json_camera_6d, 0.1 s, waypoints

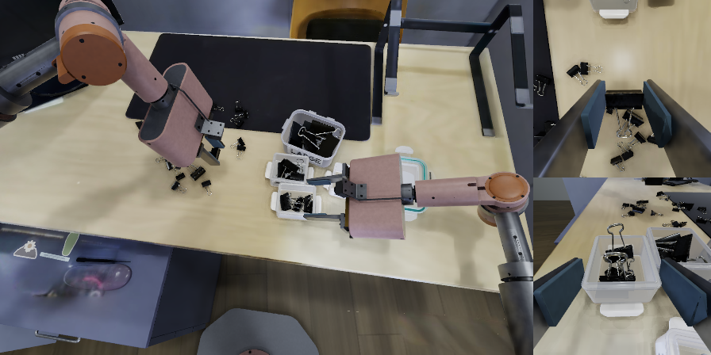R 90 42 548, -86 9 50, 13 -91 38, 64. L -102 -49 556, 33 42 84, -18 91 -39, 31. Camera 569, -6 -40 -91
{"right": {"position": [0.090, 0.042, 0.548], "rotation": [-0.492, -0.397, -0.775, 0.133, -0.914, 0.384], "gripper": 0.064}, "left": {"position": [-0.102, -0.049, 0.556], "rotation": [0.928, 0.026, -0.373, -0.180, 0.905, -0.385], "gripper": 0.031}}

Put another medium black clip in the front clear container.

{"right": {"position": [0.091, 0.044, 0.550], "rotation": [-0.498, -0.401, -0.769, 0.137, -0.912, 0.387], "gripper": 0.058}, "left": {"position": [-0.046, -0.024, 0.534], "rotation": [0.927, 0.008, -0.374, -0.163, 0.908, -0.385], "gripper": 0.026}}
